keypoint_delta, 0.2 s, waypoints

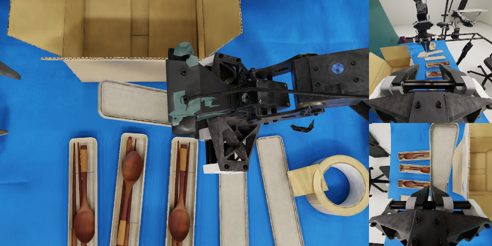R 17 488 101, -55 84 -4, -3 3 100, 2. L -197 371 105, 93 34 -12, -14 1 -99, 60. Camera 681, 2 98 21, 100 -2 0

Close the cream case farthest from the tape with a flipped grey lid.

R527480494472479501472479492 L500500500499500496501500504
